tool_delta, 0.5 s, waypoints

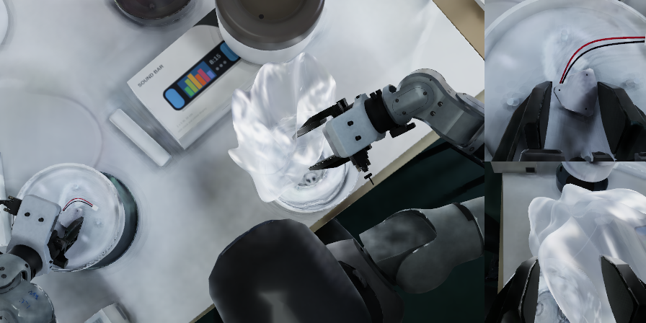R 92 744 134, -76 57 -31, -46 -13 88, 43. L -271 835 44, 25 78 58, 93 -2 -38, 36. Camera 987, 0 99 16, 100 0 0

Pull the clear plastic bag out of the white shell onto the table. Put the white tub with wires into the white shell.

R500500500500500500467 L505500497499502501479
